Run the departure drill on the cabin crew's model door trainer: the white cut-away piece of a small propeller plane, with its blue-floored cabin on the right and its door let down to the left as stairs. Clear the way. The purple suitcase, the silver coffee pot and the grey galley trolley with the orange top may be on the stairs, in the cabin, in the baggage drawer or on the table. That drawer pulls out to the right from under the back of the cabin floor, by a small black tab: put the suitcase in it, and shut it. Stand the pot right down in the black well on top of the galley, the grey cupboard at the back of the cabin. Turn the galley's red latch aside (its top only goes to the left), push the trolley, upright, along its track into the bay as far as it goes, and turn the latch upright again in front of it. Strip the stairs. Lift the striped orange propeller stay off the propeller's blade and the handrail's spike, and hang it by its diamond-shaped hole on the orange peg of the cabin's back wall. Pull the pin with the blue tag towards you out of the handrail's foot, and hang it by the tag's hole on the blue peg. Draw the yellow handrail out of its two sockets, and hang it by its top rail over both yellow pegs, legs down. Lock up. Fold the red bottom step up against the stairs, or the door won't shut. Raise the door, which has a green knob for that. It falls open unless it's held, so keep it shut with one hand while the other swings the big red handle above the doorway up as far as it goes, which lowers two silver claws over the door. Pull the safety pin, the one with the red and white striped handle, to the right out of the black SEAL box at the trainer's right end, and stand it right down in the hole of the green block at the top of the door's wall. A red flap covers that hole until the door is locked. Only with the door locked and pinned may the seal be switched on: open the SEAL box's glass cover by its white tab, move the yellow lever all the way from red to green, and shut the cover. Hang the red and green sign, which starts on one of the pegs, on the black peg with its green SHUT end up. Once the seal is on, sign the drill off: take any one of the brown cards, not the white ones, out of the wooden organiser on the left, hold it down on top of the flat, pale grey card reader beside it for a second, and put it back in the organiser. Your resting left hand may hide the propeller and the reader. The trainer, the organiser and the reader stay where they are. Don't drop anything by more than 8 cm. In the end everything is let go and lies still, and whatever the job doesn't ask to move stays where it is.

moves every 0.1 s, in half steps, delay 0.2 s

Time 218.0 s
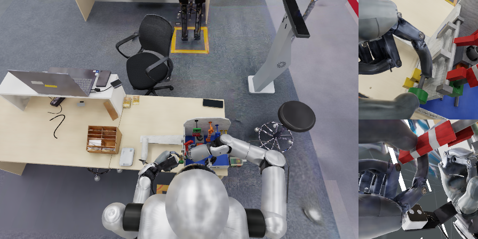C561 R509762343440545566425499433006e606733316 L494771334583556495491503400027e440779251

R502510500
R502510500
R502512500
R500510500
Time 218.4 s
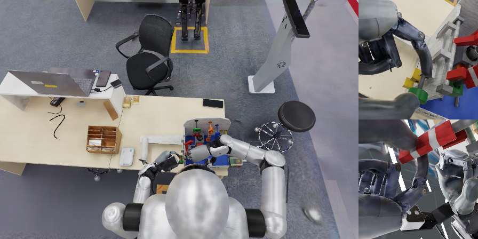C561 R509764343440545566425499433006e606734316 L494771334583556495491503400027e440779251

R502510500
R500500500
R500500500500500500500
hold
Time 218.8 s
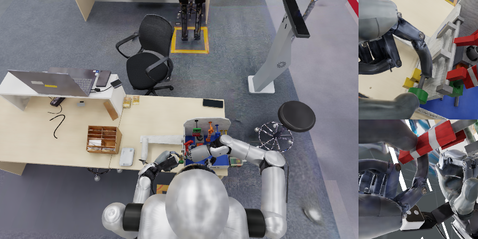C561 R509764343440545566425499434006e606734316 L494771334583556495491503400027e440779251

hold
hold
hold
R500502500500500500524
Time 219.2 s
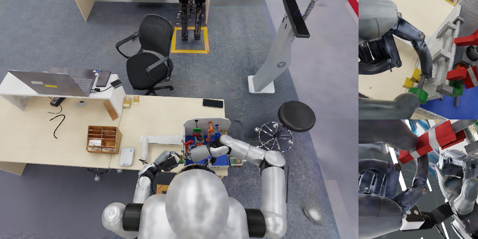C561 R509764343440545566425499433006e606734316 L494771334583556495491503400027e440779251

R500502500500500500524
R500500500500500500513
hold
hold
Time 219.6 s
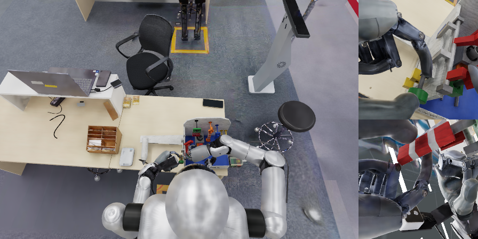C561 R509764343440545566425499433022e607734315 L494771334583556495491503400027e440779251

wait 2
R519484482
R535468465500500502500
R531436466496504516512
R514414474492506527512
R499406478491508533518
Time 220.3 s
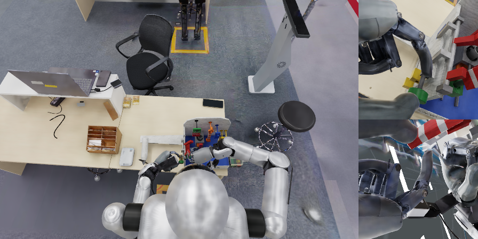C561 R513757337438543566425494434027e611733314 L494771334583556495491503400027e440779251

R493404481491508535514e516514486
R496446487495504522508e505516491
R501490494497500506500
R502504500
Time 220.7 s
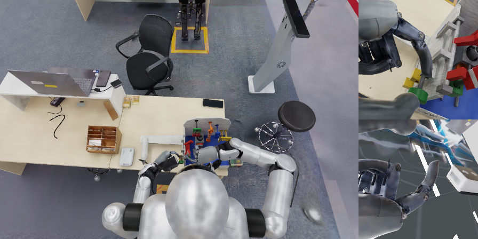C561 R512739333433532567426475438041e616733311 L494771334583556495491503400027e440779251

hold
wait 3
R504500501498502502500e505504497
R516498504491506505500e512512486
R533494509482510512500e524526473
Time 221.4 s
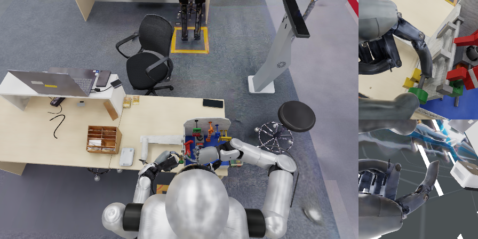C561 R512740333433533566426474438041e617735310 L494771334583556495491503400027e440779251

R551496511473516516500e534536456
R569500514465520519500e545542440
R587506516461524521500e551544424
R605512515458526522500e557540409
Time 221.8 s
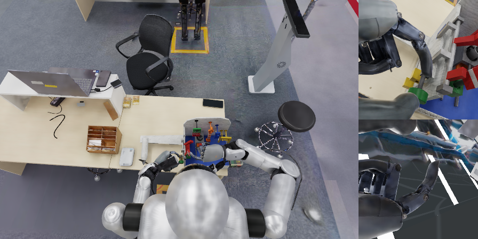C561 R521737336435536567425456451042e622740302 L494771334583556495491503400027e440779251

R616518506457528520500e561530397
R625522499457528518500e562518390
R627522490460526515500e560502387
R624522481460524511500e558484387
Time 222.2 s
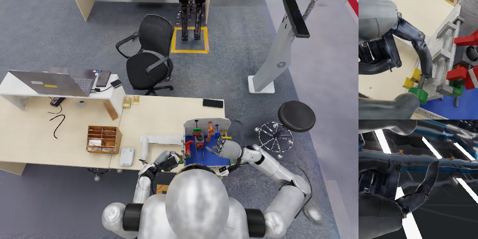C561 R543736338441545567428433481042e633745284 L494771334583556495491503400027e440779251

R613516471463522507500e553466394
R600512466467518503500e548452404
R582506461470512500500e542440419
R562500460472506498500e535432434
